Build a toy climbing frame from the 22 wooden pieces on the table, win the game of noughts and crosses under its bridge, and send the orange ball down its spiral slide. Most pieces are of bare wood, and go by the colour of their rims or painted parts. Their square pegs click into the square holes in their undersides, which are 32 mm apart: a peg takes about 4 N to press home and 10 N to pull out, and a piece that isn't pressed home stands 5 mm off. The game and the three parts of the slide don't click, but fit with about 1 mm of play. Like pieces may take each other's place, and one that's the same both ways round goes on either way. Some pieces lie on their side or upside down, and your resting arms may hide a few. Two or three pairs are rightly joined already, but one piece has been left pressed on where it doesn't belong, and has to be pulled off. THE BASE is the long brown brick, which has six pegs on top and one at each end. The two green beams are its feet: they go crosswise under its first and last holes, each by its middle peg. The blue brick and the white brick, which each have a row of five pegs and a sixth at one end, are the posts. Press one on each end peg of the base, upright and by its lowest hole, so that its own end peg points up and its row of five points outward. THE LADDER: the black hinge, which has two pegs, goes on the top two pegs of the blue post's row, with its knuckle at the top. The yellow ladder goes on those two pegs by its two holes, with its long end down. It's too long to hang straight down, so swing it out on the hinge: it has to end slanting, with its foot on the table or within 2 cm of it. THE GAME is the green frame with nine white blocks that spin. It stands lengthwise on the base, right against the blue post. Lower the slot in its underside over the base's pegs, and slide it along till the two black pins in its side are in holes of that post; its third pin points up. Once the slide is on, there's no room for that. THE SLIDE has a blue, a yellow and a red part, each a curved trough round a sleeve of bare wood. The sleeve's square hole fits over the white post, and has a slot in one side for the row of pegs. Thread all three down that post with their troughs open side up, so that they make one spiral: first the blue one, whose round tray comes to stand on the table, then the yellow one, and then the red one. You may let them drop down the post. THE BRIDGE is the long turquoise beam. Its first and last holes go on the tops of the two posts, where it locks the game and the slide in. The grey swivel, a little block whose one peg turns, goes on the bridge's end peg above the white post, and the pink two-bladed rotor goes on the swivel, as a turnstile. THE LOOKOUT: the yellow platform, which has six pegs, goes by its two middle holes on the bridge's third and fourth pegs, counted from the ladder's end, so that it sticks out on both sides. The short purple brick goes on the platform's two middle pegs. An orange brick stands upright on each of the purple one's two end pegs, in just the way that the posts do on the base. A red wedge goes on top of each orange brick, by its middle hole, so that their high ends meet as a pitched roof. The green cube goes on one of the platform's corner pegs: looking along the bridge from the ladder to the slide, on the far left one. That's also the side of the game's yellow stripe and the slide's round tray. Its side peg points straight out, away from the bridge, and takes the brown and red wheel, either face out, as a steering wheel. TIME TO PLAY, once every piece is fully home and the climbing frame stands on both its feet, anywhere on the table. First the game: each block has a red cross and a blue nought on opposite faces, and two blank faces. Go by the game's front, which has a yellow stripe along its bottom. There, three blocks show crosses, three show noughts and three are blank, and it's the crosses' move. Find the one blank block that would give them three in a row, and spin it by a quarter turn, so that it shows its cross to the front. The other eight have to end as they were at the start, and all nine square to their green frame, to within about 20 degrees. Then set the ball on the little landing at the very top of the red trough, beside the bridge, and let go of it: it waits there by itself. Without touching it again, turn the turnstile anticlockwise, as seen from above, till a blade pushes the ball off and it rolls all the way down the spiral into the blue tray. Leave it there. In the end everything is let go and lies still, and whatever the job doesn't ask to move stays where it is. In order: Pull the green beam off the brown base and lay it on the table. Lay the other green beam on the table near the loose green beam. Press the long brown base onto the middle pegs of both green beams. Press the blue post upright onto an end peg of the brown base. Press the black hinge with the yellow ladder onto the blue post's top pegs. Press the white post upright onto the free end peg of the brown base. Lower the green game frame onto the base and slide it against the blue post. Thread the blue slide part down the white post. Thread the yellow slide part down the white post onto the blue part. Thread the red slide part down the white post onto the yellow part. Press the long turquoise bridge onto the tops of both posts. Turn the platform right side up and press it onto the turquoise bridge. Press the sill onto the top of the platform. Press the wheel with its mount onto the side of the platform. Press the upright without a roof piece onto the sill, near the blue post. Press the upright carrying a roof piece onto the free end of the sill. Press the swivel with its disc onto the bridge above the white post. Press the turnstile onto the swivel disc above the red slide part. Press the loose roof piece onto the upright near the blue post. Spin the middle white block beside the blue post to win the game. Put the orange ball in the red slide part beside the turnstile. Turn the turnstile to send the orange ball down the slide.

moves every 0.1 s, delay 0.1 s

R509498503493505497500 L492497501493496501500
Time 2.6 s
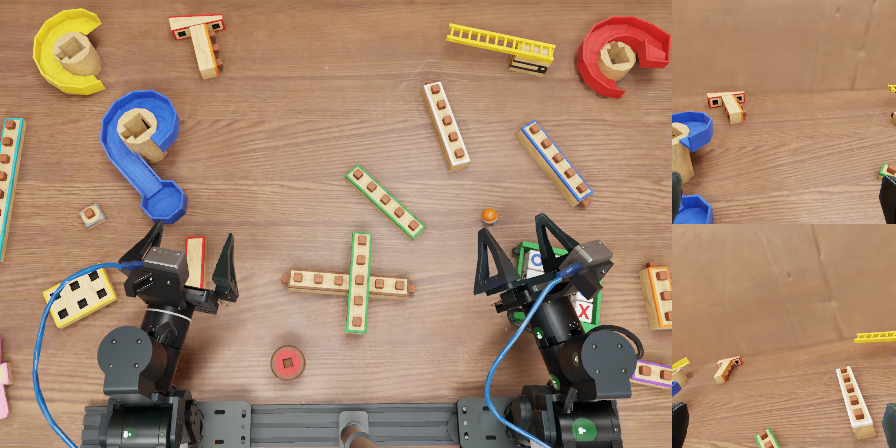C572 R554669305468497595589534531093 L452677305520509598598494481094

R517497506487509495500 L484493502485492502500
R523487508485512493500 L478486503482490502500
R526475508488512491500 L475479504483488503500
R527476508488512490500 L475482505483489503500
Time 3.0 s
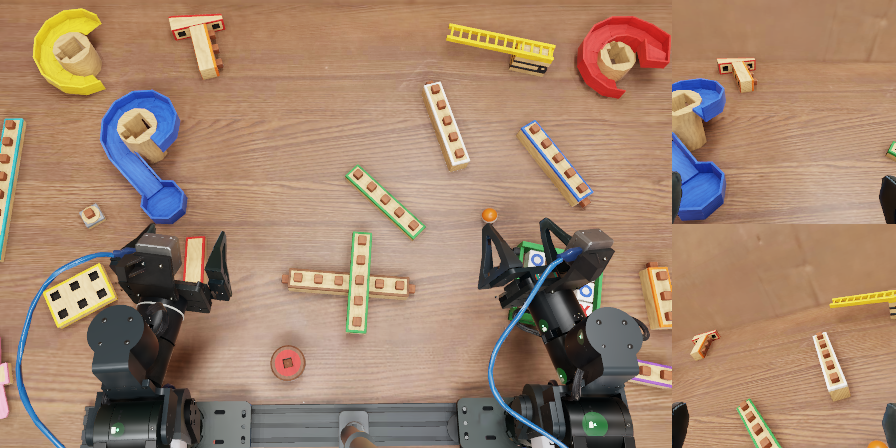C572 R558673306475519595592536517093 L448678305514528595599491488094

R527479509487511490500 L476483506483490504500
R527480509487510490500 L474484507483490504500
R528481510486510491500 L475484507482490504500
R528482509486509491500 L474485508482491503500
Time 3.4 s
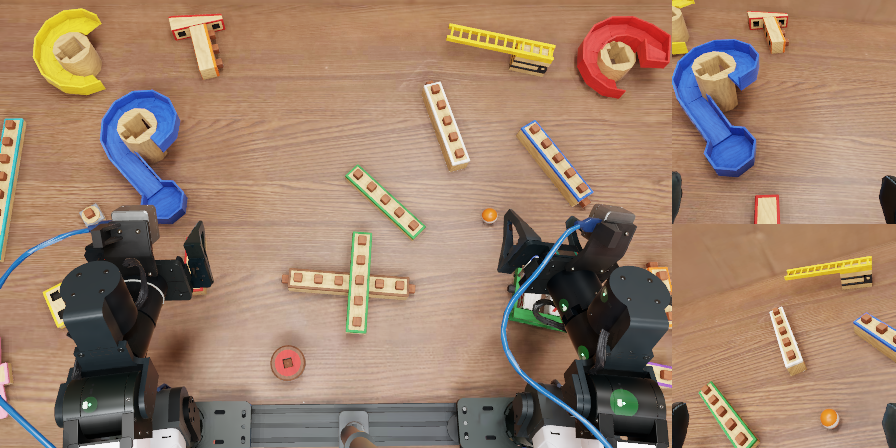C572 R565673308487542590595530499093 L442676306504552586599490502094

R528482510486508491500 L473486509482491503500
R529483510485507491500 L472488509482491503500
R529483510485507491500 L473489509482492503500
R530484509485506491500 L472489508482492503500
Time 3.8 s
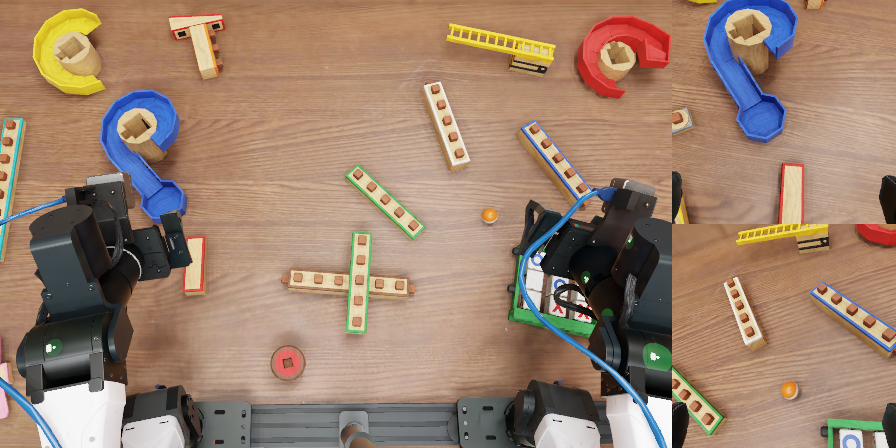C572 R573673310497564577596523484093 L434674307496572569599491514094

R531485509485505492500 L471490508482493502500
R531487509484504492500 L472492508483493502500
R531488509484503493500 L473494508483494501500
R522488508491502494500 L481494506489497502500
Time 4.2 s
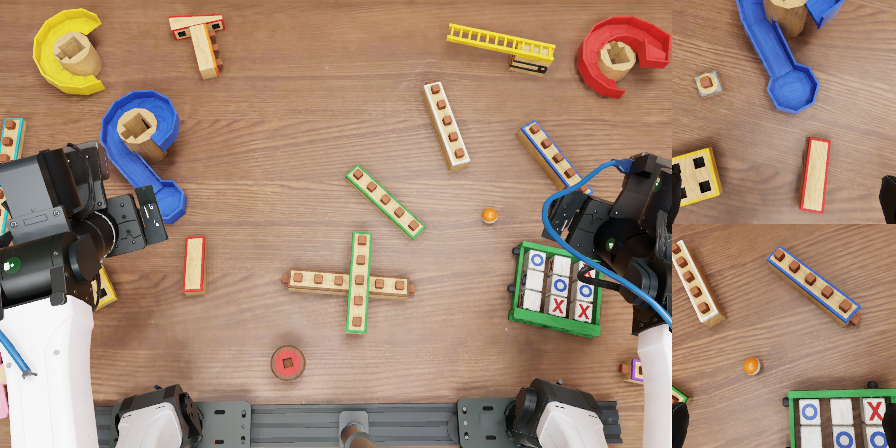C572 R580674311504580560596514475093 L427675309493586550597494524094

R521486507493501494500 L481493506491497502500
R520488504492501495500 L482495504490497501500
R521490506491501496500 L480497505489497501500
R516490506496501496500 L485497504493499501500
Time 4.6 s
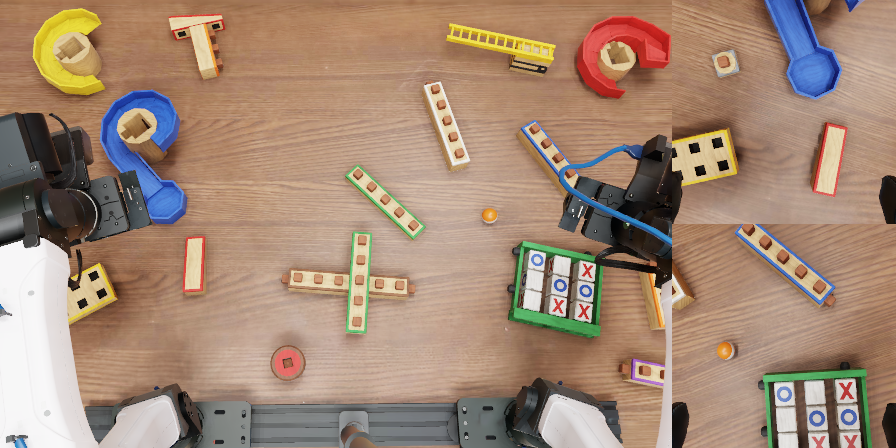C572 R587675311507590543595507471093 L422675310492594533595497530094

R514489506498500497500 L490496503
R513489505497500497500 L494494502
R514490506496500497500 L495495502
R514491506495500497500 L495495502
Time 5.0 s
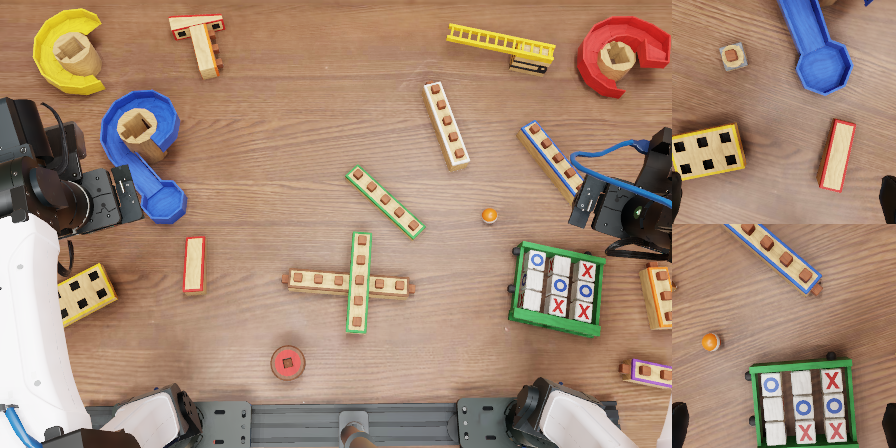C572 R590676311507593536595504470093 L420675310492595529595498531094

R515491505495501497500 L495495502
R514491506497501497500 L496497501
R511490506 L498499500
R508489505502500497500
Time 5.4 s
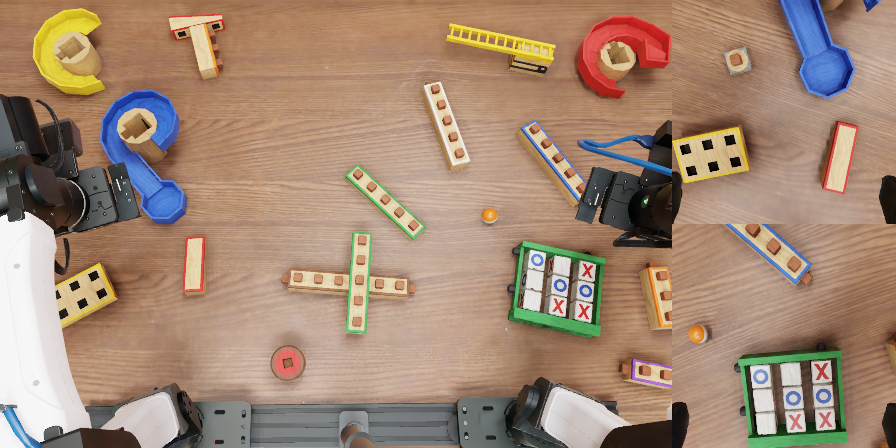C572 R592676311507596528595502469093 L419674311491595529595499530094

R507489505503500498500
R507489505503500498500
R506489505503500498500
R504492504
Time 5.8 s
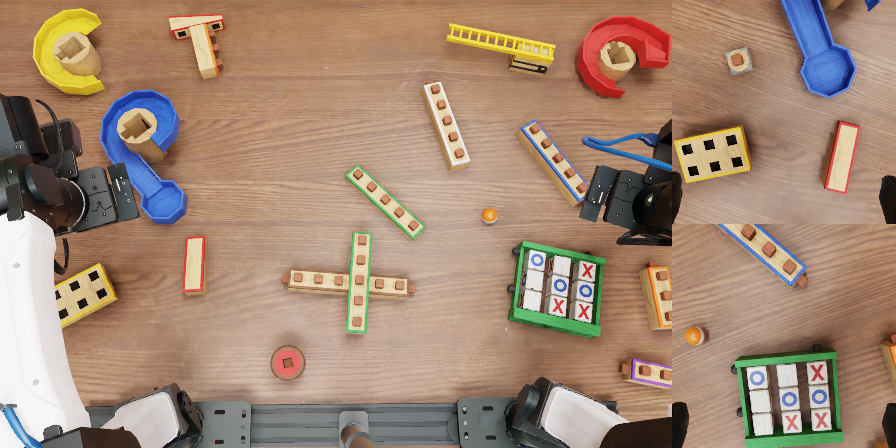C572 R593675311508595529595501469093 L419674311491595529595500530094

R502496502
R502499501
hold
hold
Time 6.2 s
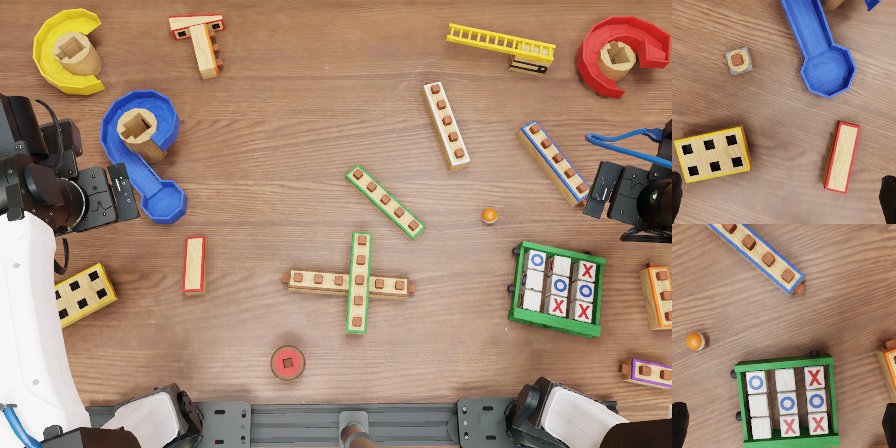C572 R594674312509595530595501469093 L419674311491595529595500530094

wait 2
R488509504500493502500 L509509503499507498500
R476518508501486505500 L519518505499514496500
R475520508501485505500 L520519505498515496500
R465527505499480508500 L527524504497519494500
R460528507501477509500 L531526505498524493500
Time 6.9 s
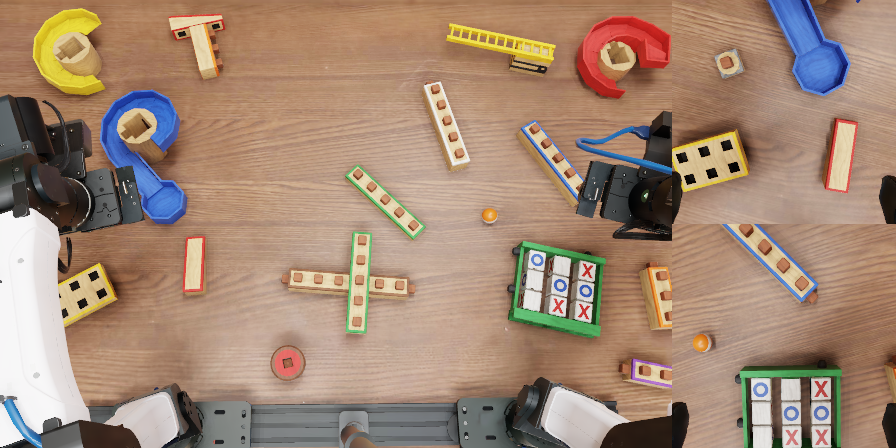C572 R591676315506594533597502478093 L421676312494596529598499522094

R455529507502474510500 L534528505498527492500
R453529505502473510500 L535528504499529492500
R453528502502472510500 L536526503500529492500
R452527500503472510500 L537525501500529492500
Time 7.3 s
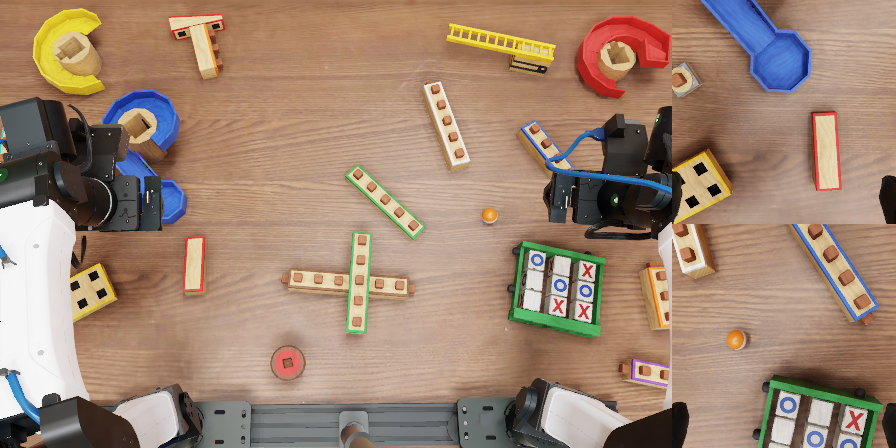C572 R581682319492593537600508501093 L428683314506596527600494499094

R452526497503472510500 L537524499501529492500
R452525494503472510500 L537524498501529491500
R452524492504473510500 L537523496502528491500
R452523490504473510500 L537523495502528491500
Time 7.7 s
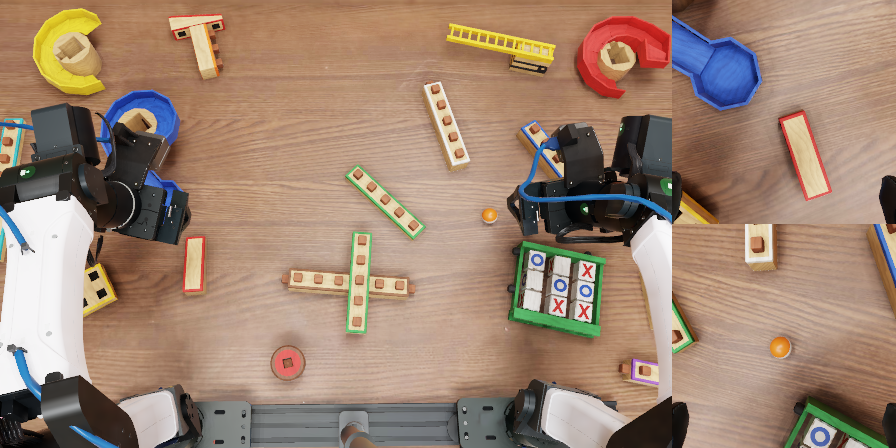C572 R569688320477590538595513528093 L436690314518595525596489473094

R452522487504473510500 L537522493503528490500
R453520485505473510500 L537521492503528490500
R454520482505473511460 L538520491503528490500
R454519479505473511460 L538519490504528489500
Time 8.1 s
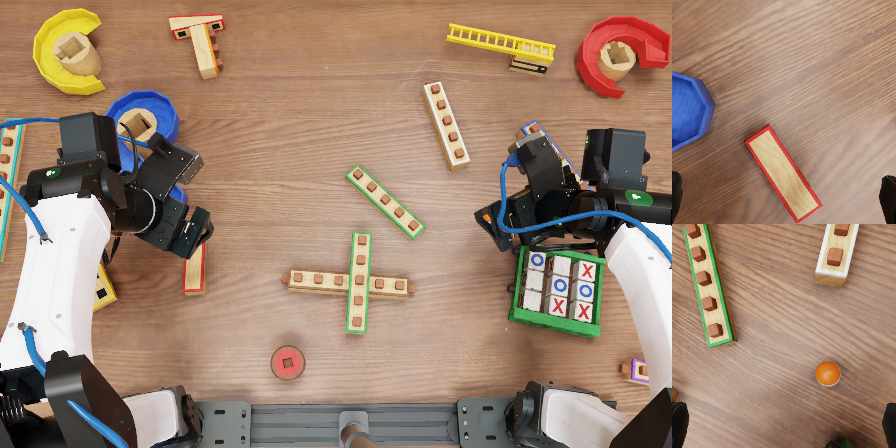C572 R558693319463585537584515551083 L445695314530593521585484449094

R455518477505473511460 L538519488505528489461
R455517475505473511469 L537518486505528488461
R457516473506473512481 L537517485506528488482
R458515471506474512500 L537516484506527488500
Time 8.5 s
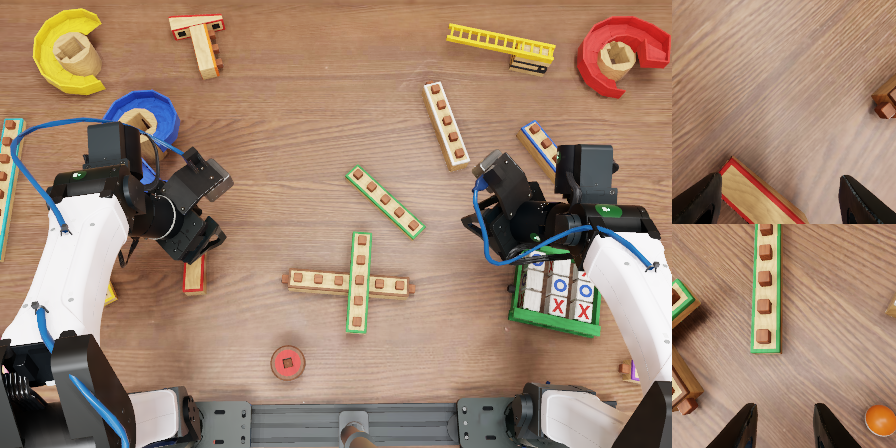C572 R547698316448579532568515572026 L453700312541590516568481429056

R459514468506474512500 L537515482507527487500
R460513466506474513500 L536514481507526487500
R462512463506474513500 L535513479507526486500
R464511461507475513500 L535512479507526486500
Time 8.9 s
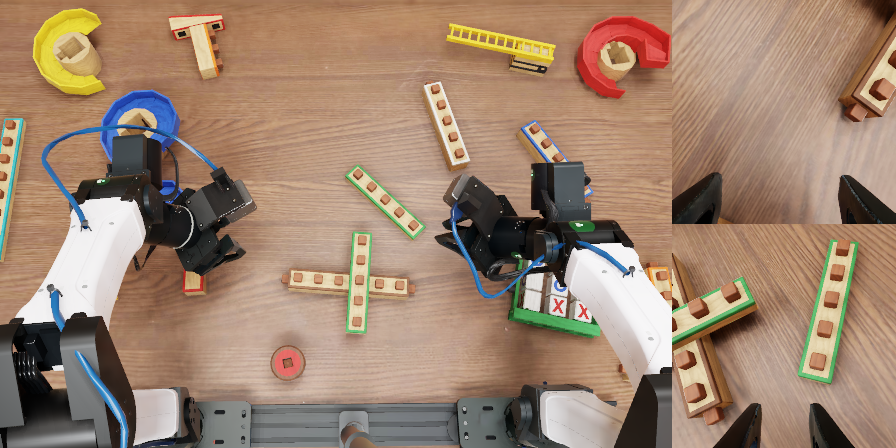C572 R537701310435572525547513587024 L462705309552585510546482413056

R466508460507475514500 L535511477508525485500
R467507459507475514500 L534510476509525485500
R470504460508476514500 L533508475509524484500
R473503460508477514500 L532507475509523484500
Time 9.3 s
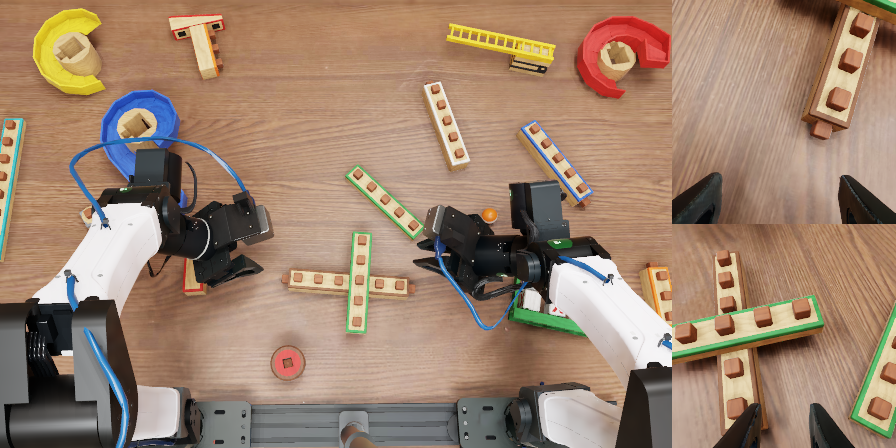C572 R529703303425564517528507596024 L469708304561580504526485404056

R481502468505483511500 L524504480506517487500
R481504478502489508500 L521502481506515488500
R480507485500494506500 L519502483507514488500
R481510485496496504500 L520503482506514488500
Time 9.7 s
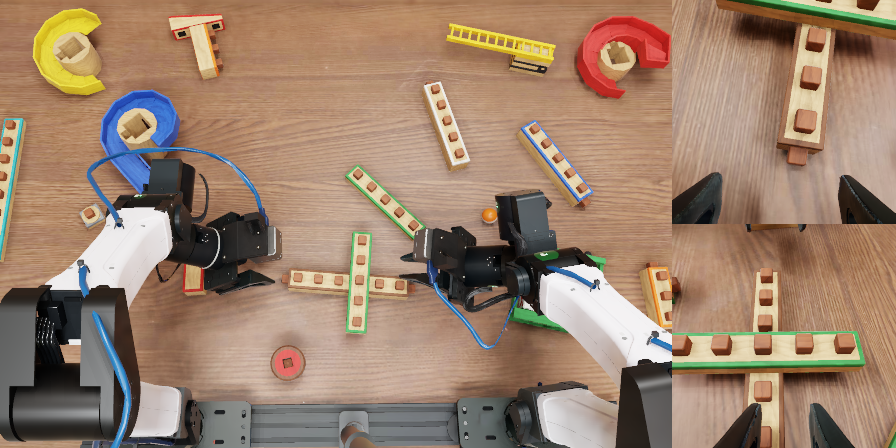C572 R522703298418556511510495599024 L475710300568573498505492400056

R487511483492498503500 L517502484504511490500
R493509484491499502500 L516502488502507492500
R496508484492500502500 L515504490501504494500
R497507484493499501500 L515506490499502495500
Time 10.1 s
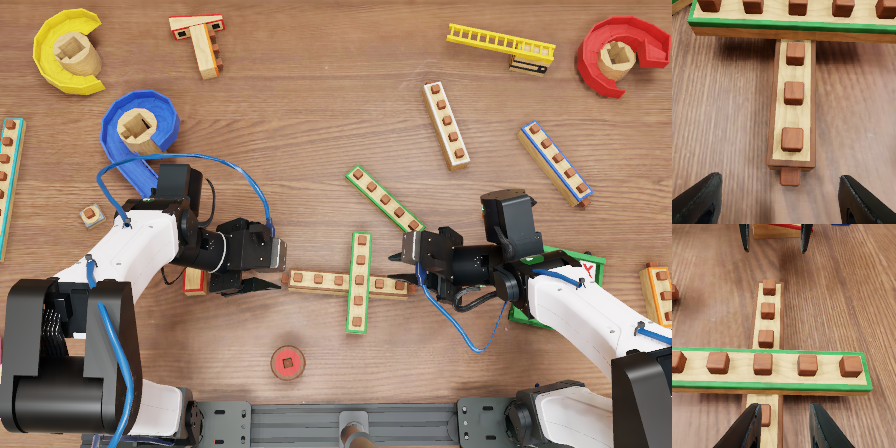C572 R519704298416554510508495600024 L478711299572570496496499400056

R497507484493499501500 L514507489497501495500
R498507485494499501500 L514507489496501495500
R498507485494499501500 L514506488495500496500
R498505488495499501500 L511504488495500496500
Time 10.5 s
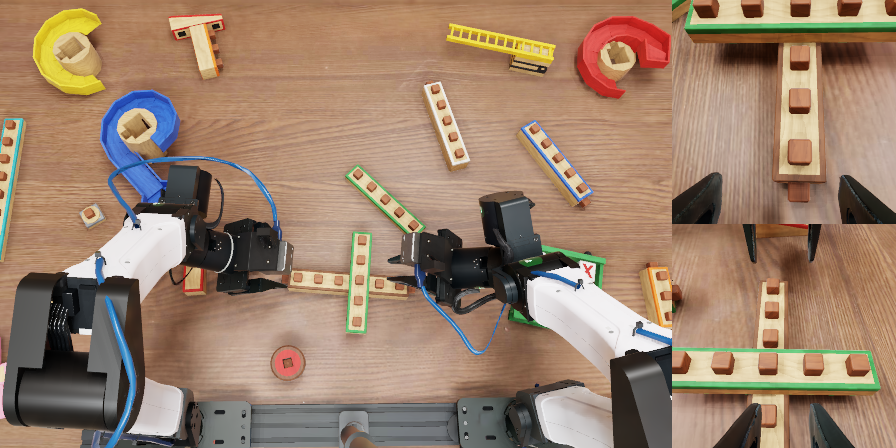C572 R518705297417554509508496600024 L480713300572569497494502400056

R498501493497499502500 L509502488495500496500
R498500496 L507502489495500496500
R499499497 L507502489496500496500
R499499498 L507501489496500496500
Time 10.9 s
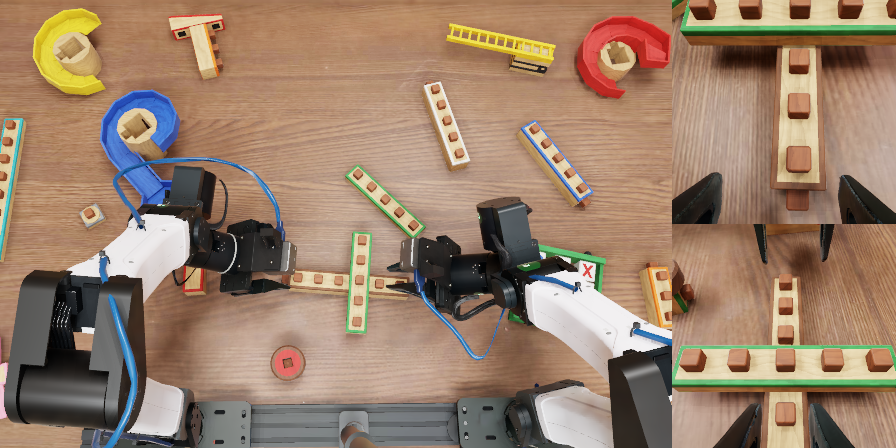C572 R518706294416554506508501600024 L481714299572569497494502400056

L507501489496500496500
L506500491497500496500
L504499495498500497500
L503499497
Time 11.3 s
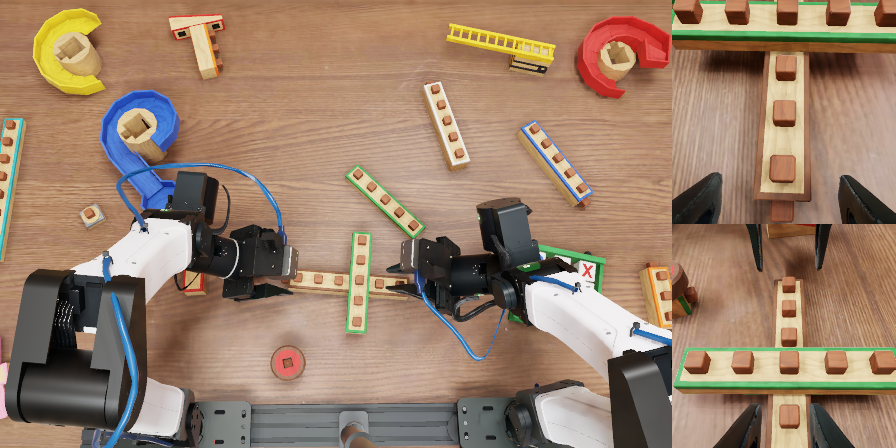C572 R518706294416553506507501600024 L482714297574567495494499400056

hold
hold
hold
hold
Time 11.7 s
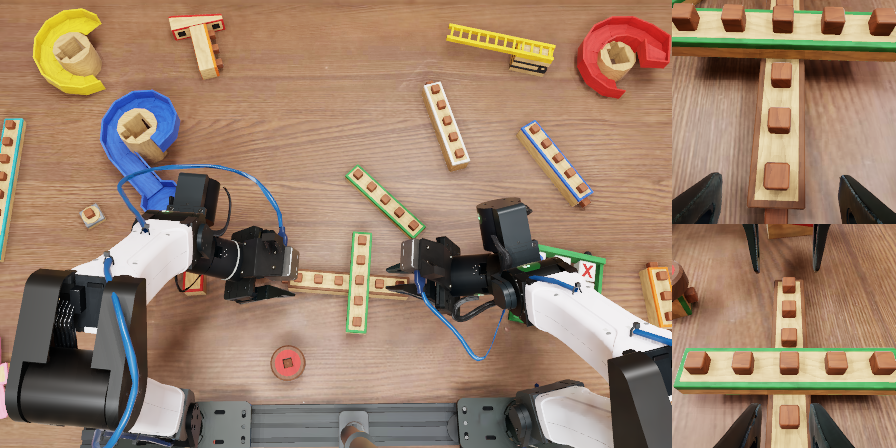C572 R518706294416553506507501600024 L483714297575566494494498400056

hold
R493504502 L504504501
R487508503 L507507500
R486512501 L508509499
R490513501496503497500 L507509497497500501500
R496510501496503497500 L506508498
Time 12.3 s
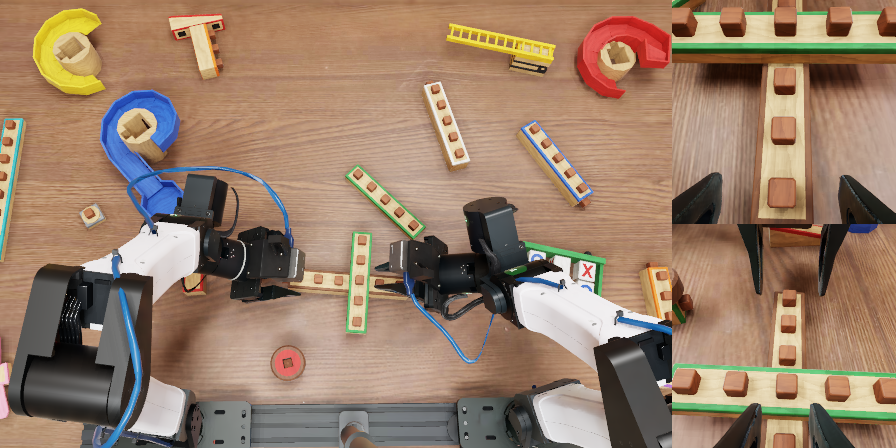C572 R513707294414551505504498600024 L485715297575566495493500400056

R500507502497504497500 L506508499
R502505502498503497500 L505508499
R502504502499502497500 L505508499
R502503503499502498500 L505508499
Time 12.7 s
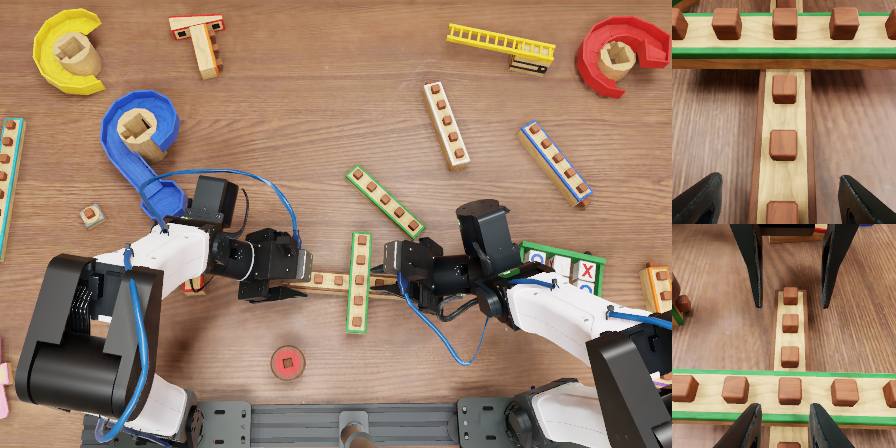C572 R512709294415552505506500600024 L488717297575566494493500400056

R502503503 L504508499
R501502502 L502506499
R501501502 L500504499
L499503500
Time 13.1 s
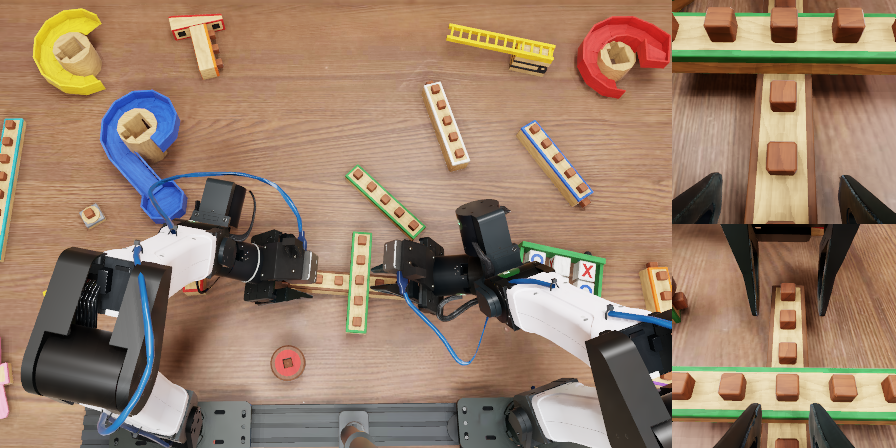C572 R513709295415553506507500600024 L489719297575566494493499400056

L498503500
L498503500
L498503500
L498503501
L498502501
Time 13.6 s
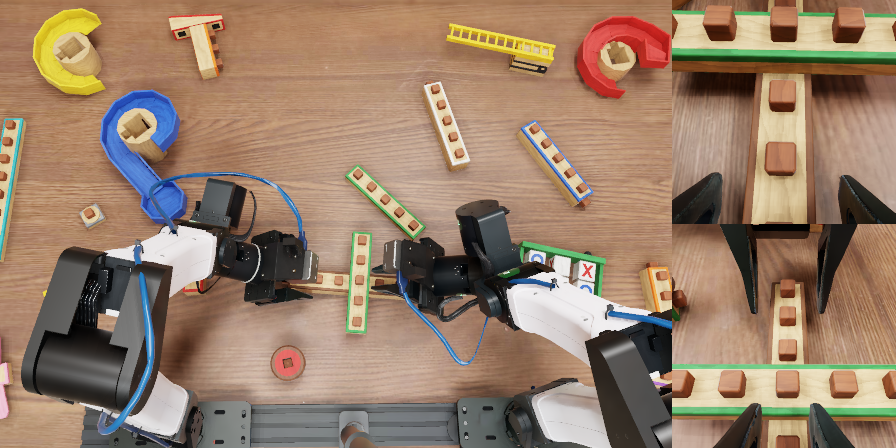C572 R513710294416554506507501600024 L489719297575566494493498400056

hold
hold
hold
hold
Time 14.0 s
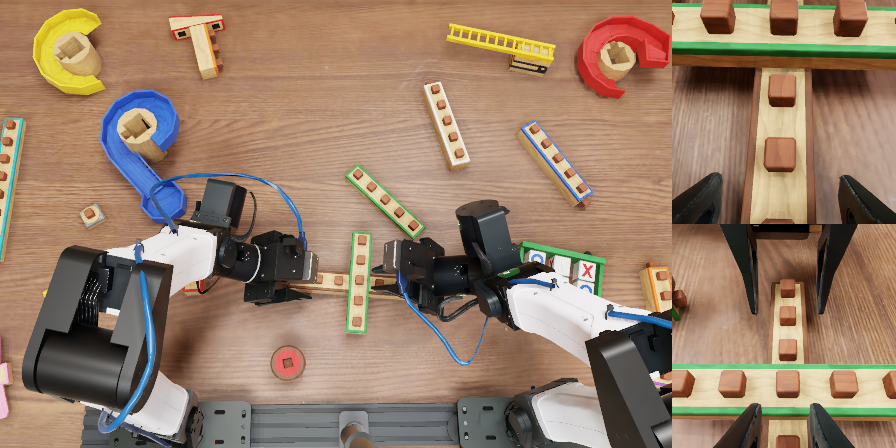C572 R513710294416554506507501600024 L489720297574567494493498400056

R499499502
R499499502
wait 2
R495502501 L504503500
R492504501 L508506500
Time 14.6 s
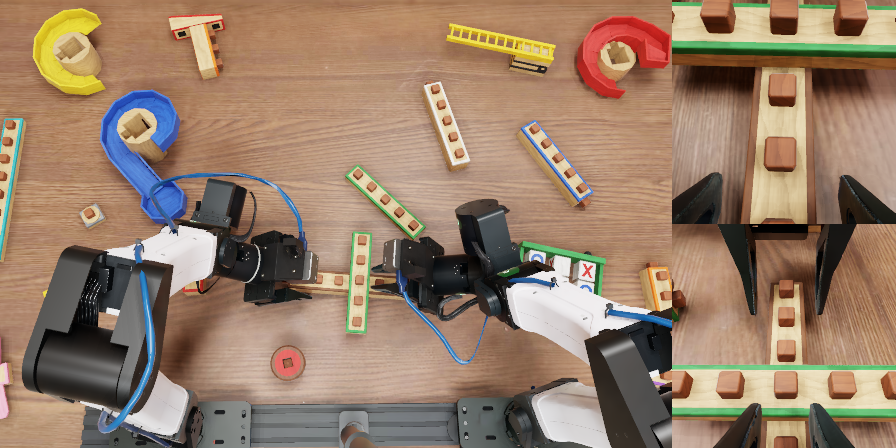C572 R513709295416554506508501600024 L489720297574567494493498400056

R491506499 L509508499
R492507499 L508508495
R493507498 L506508494
R494508498 L506508495498500501500
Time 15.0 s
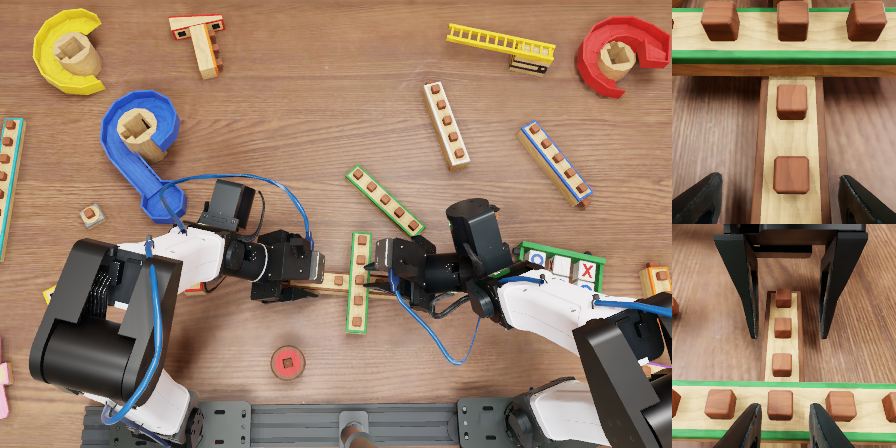C572 R509710296415553506507500600024 L492721298575566495493500400056

R494508498 L506508496
R495508498 L505508496
R497506497 L503506496
R499505497 L501504496
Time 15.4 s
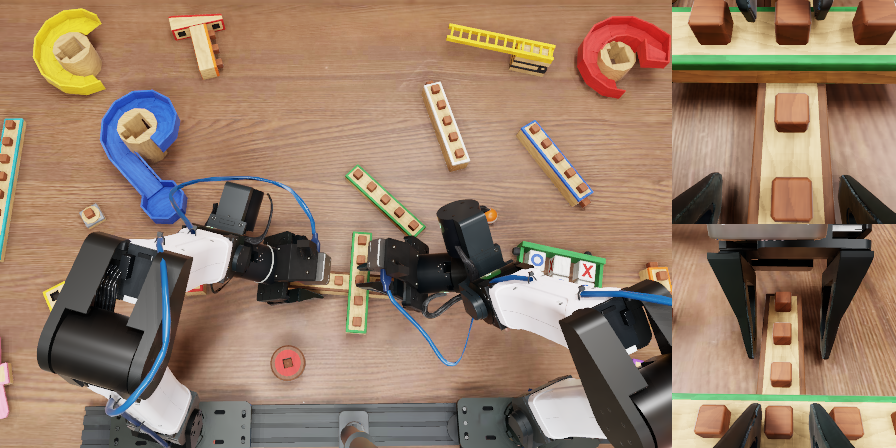C572 R507712296415553506507500600024 L494723297574567494493499400056

R500504498 L500502496
R501504497 L500502497
R501503497 L500502497
R501503497 L500502497
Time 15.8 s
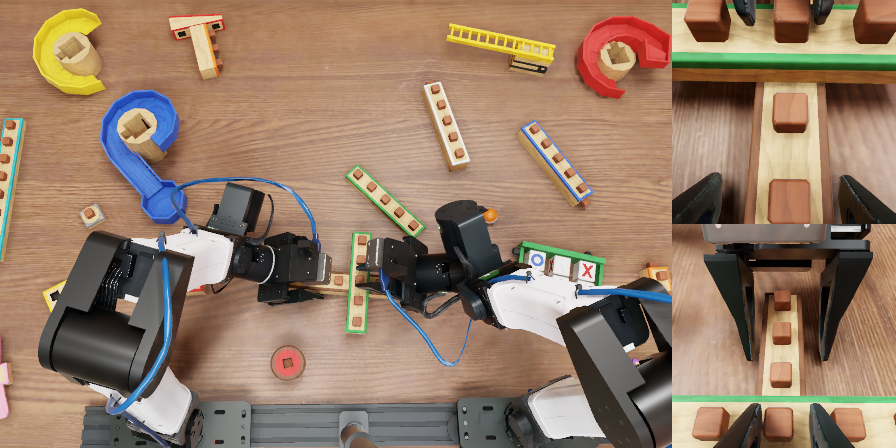C572 R507712296416553506507501600024 L494724297574567494493499400056

R501503497 L500502497
R501503497 L501501498
R501503496
R501503496
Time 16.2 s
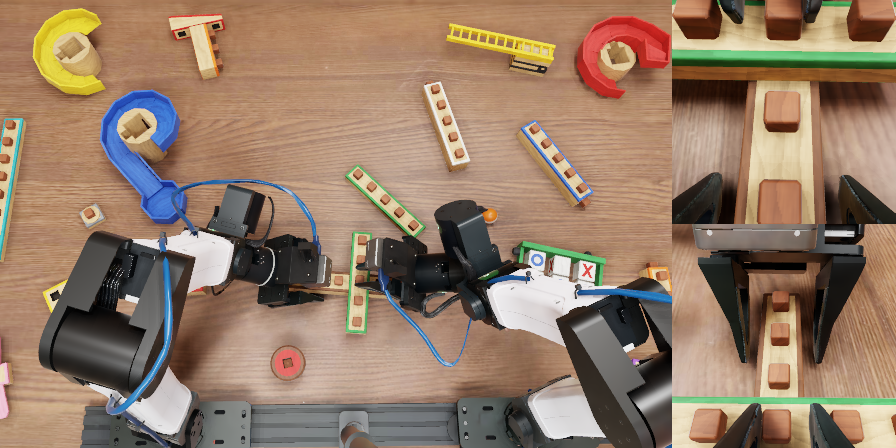C572 R507712296416553506508500600024 L494724296574567493493498400056

R502502497
R501501498
hold
hold
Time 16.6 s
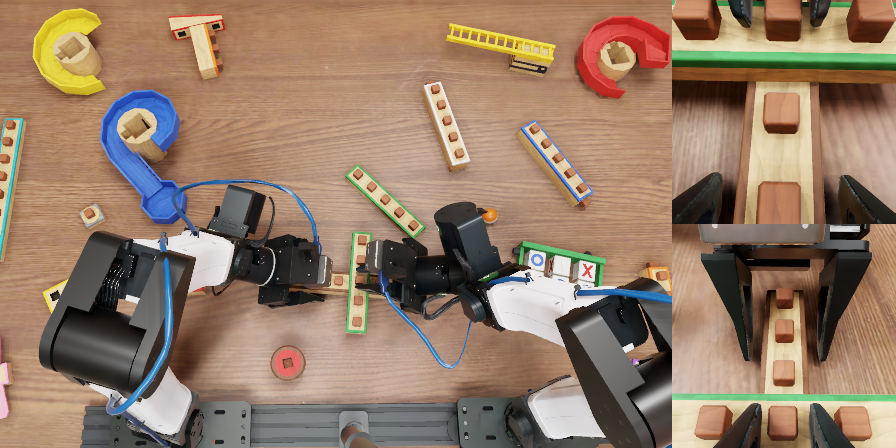C572 R507713295416554506507500600024 L494724296574567493493498400056

R500500500500500500477 L500500500500500500460
R500500500501500500477 L500500500500500500460
R500500500500500500488 L500500500500500500466
R500500500500500500488 L500500500500500500470
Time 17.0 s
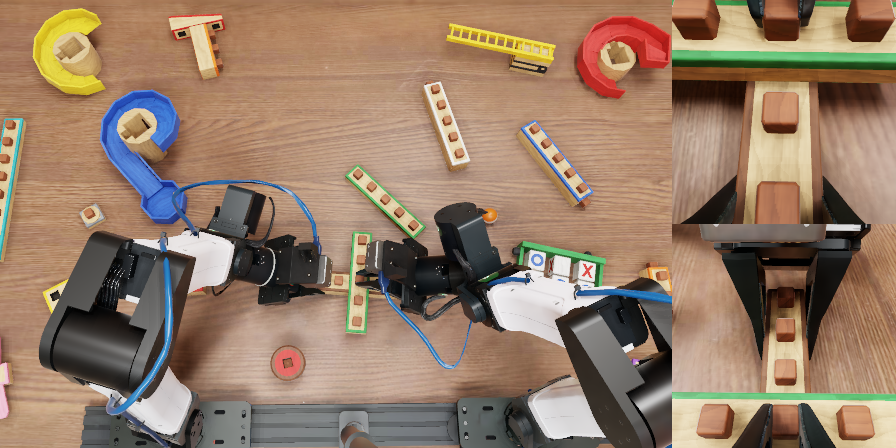C572 R507713295416554506508501600013 L494724296574567493493498400031

R500500500500500500488 L500500500500500500469
L500500500500500500469
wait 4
R499498501501500501490 L492511497499499506490
R498495502501499502490 L484522493498498512490
R498496502 L484522493498498512490
R495489503503498504490 L479529490496497516490
R493483504504496506490 L474535487495497520490
R492481504504496507490 L472536487495497521490
R490476505505495509490 L471537488496497522490
R488471505506494511490 L470538488496496522490
R487470505507493511490 L470539488496496523490
R486467505507493512490 L470539487495496523490
R485464506508492513490 L470539486495497523490
R484462506508492514490 L470539487495497523490
R483459506509491515490 L470538488496497523490
R483456506509490516490 L470538489496497522490
R483456506509490516490 L470538488496496522490
R482455506510490516490 L470537489496497522490
R482453506510489517490 L470537488496497523490
R482454506510489517490 L470538488496497523490
R482454506510489517490 L470538488496497522490
R482454506510489517490 L470538488496496522490
R482454506510489517490 L470537489496497522490
R482454506510489517490 L470538487496497523490
R482454505510490516490 L470538488496497523490
R482456505509490516490 L470538488496497523490
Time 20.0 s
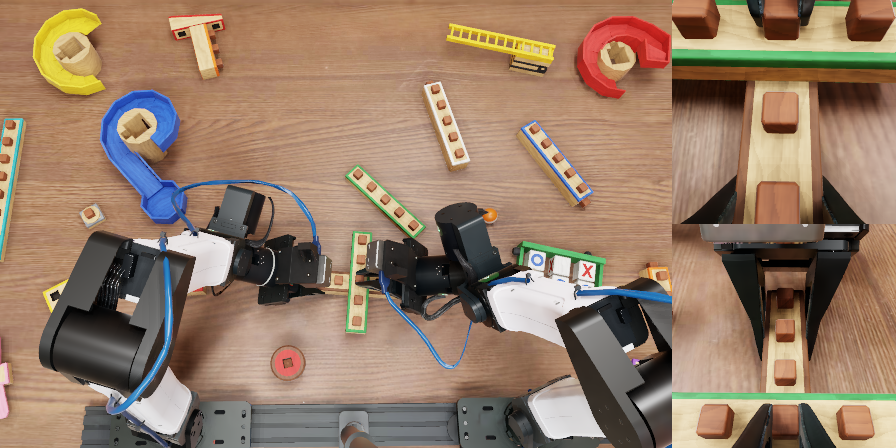C572 R507713295416553506508501600013 L494724296574567493493498400031

R482456505509490516490 L470539488496497523490
R482456505509490516490 L470539488496497523490
R482456505509490516490 L470539488496497523490
R486467504507492512490 L479528493498498517490
R491477503504495508490 L488517497500498511490
R495487502502497504490 L480527493498498516490
R498497501500499501490 L472537487495497522490
R494486502503497505490 L471539486495497523490
R489476504505495509490 L470540487496497524490
R490476504505495509490 L470539488496497524490
R487469504506493511490 L470539488496497524490
R484462505508491513490 L470539488496497524490
R484460505508491514490 L470539488496497524490
R482455505509490516490 L470539488496497524490
R481452505510489517490 L470539488496497524490
R480449505510488518490 L470539488496497524490
R479446505511487519490 L470539488496497524490
R478443505512487520490 L470539488496497524490
R478441505512486521490 L470539488496497524490
R477440504512486521490 L470539488496497524490
R477438504513485522490 L470539488496497524490
R477438504513485522490 L470539488496497524490
R477438504513485521490 L470539487496497524490
R477438504513485521490 L470539488496497524490
R477438504513485522490 L470539488496497524490
R477439505512485522490 L470540487496497524490
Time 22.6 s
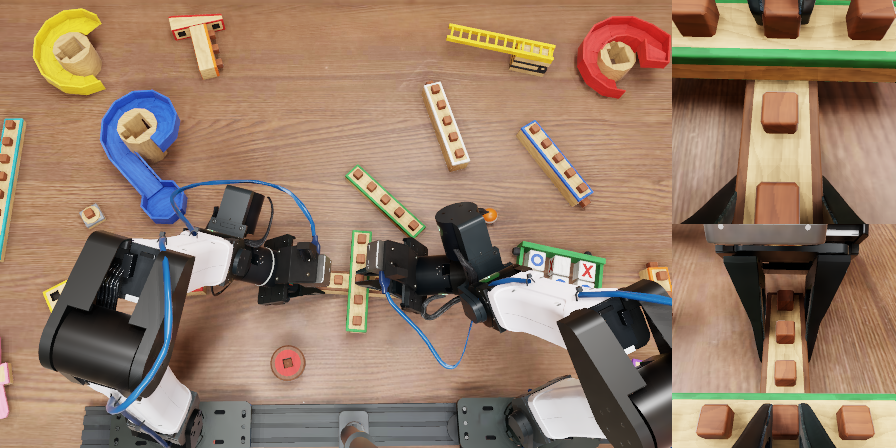C572 R507712295415553506507499600013 L494724296575566494493498400031

R477439504512485521490 L470540487496497524490
R477439504512485521490 L470540487496497524490
R477439504512485521490 L470540487496497524490
R477439504512486521490 L470540487496497524490
R477439505511486521490 L470540487496497524490
R482454503508489516490 L478530492498498518490
R487468502505492511490 L487520496499499512490
R487469503505493511490 L487520496499499512490
R492483502502496507490 L479530490497498518490
R498497501499499502490 L472538486495497523490
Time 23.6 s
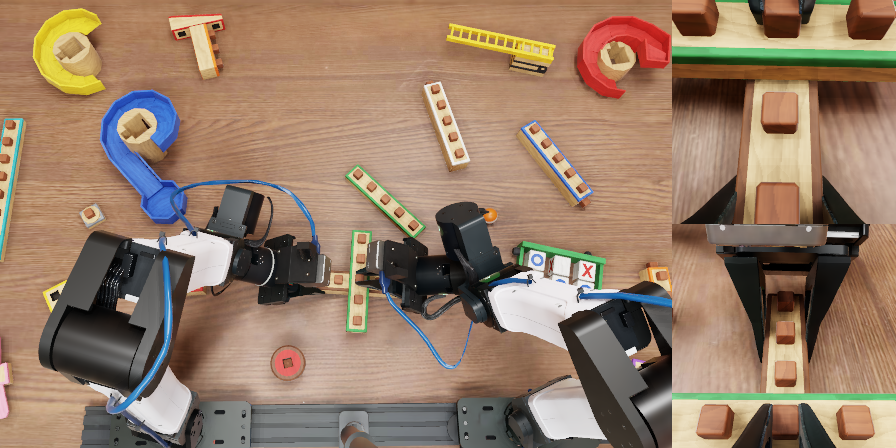C572 R507712296415553507507499600013 L494724296575566494493498400031

R498498501 L472538486496497523490
R492484502502496507490 L471539488496497523490
R486471503505493511490 L469540487496497525490
R486471504505493511490 L469540487496497525490
R483461504507491514490 L469540487496497525490
R480453505509489517490 L469540487496497525490
R479450505509488518490 L469540487496497525490
R478444504511487520490 L469540487496497525490
R477439504512485522490 L469540487496497525490
R476436504512484523490 L469540487496497525490
R475433504513484524490 L469540487496497525490
R474430504514483525490 L469540487496497525490
R474431503513483524490 L470540487496497525490
R475431503513483524490 L470540487496497525490
R475432503513483524490 L469541487496497525490
R475432503513483524490 L470541487496497525490
R475432503513483524490 L470541487496497525490
R475432503513483524490 L470541487496497525490
R475432503513483524490 L469541487496497525490
R475432503513483524490 L469541487496497525490
R475432503513483524490 L470541486496497525490
R475432503513483524490 L470541487496497525490
R475432503513483524490 L469541487496497525490
R475432503513483524490 L469541486496497525490
R475432503513483523490 L469541486496497525490
R500500500500500500490 L500500500500500500490
hold
R499498500 L498502497
R499497500 L497503496
R498498500499499501490 L491511494498499507490
R498498499 L485519491497498512490
R495489500500497505490 L479527489496498517490
R492481500501495508490 L474534486496497521490
R490476500502494510490 L468540483495497526490
R488472499503493511490 L463544483494496529490
R487468499503492513490 L459548481494496532490
R488468500503492513490 L458548481494496532490
R487465499504491514490 L456550480494496533490
R485461499504490515490 L454552478493496535490
R485461498504490515490 L454552478493496535490
R485461499505490515490 L454552479494496535490
R485461500506490515490 L454552479494496535490
R485461499504490515490 L454551479494496535490
R485462497503490515490 L454551479494496535490
R485461497502490516490 L454551479494496535490
R485461497503490516490 L454552479494496535490
R485461497503490516490 L454552478494496535490
R485461496503489516490 L454552478494496535490
R485461496503489516490 L454552478494496535490
R485461497503490516490 L454552478493496535490
R485461496503490515490 L454552478493496535490
R485461495502489516490 L454552479494496535490
